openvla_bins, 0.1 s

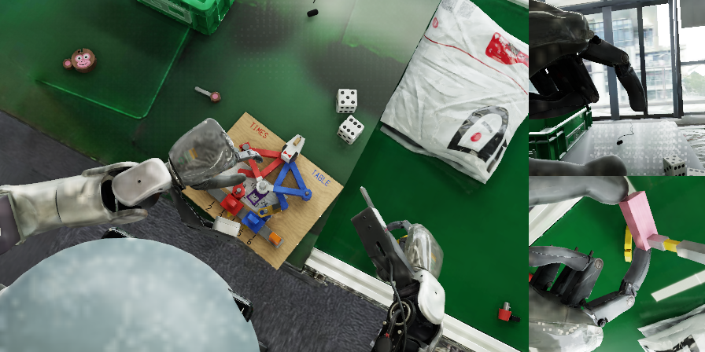R 227 119 1077, -41 -2 91, 66 -70 28, 36, tips 93 96 104, 39 146 135, 15 103 70, -4 109 76, -20 104 68. L -29 -12 964, 64 -6 77, -61 58 55, 37, tips 96 -103 97, 41 -149 134, 15 -102 70, -3 -112 70, -17 -107 70. Camera 1157, 0 -27 -96

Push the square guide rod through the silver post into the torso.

119 121 124 132 118 129 0 128 128 128 128 128 128 128 128 128 128 128 128 128 128 128 128 128 128 128 128 128 100 128 128 128 128 128 128 128 128 128 128 128 128 128 128 128
